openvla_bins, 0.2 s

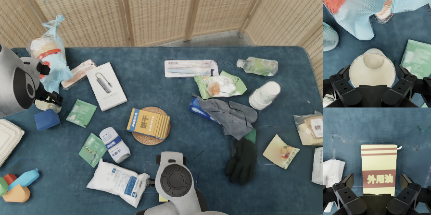R 19 273 788, -4 35 94, 100 7 1, 85. L -430 -17 841, -3 36 93, 99 12 -2, 85. Camera 858, 2 -35 -94

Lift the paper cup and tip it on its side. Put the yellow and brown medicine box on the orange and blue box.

128 128 128 128 128 128 255 128 128 128 128 128 128 254
